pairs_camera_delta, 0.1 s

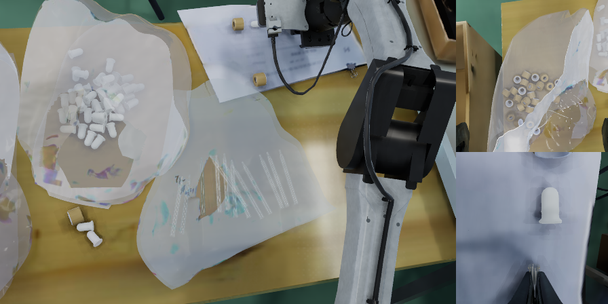R 107 -226 923, -45 -1 90, -12 -99 -7, 5. L -383 -64 406, -19 -5 98, 98 1 19, 98. Camera 707, 18 -45 -88

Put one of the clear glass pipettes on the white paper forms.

R: position x=-2 y=-6 z=-10 rotation rx=+0.6 ry=+0.2 rz=+0.3 grip=-5 | L: position x=+0 y=+0 z=+0 rotation rx=+0.0 ry=+0.1 rz=+0.0 grip=+1
